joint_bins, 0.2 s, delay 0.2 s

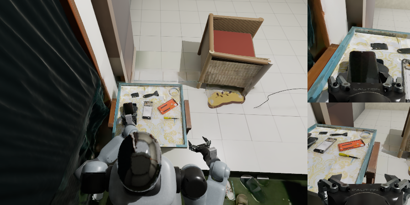R joints -108 81 73 136 13 -34 -47, 295 -315 169, 78 23 -58, 27 -96 -2, 101. L joints 49 -65 12 -104 -55 21 -63, 541 164 51, 80 18 -58, 22 -97 0, 76. Camera -92 -42 1332, 49 1 -87, 2 -100 0

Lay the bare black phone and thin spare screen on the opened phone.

128 128 128 128 128 128 128 255 125 126 130 130 129 130 129 87
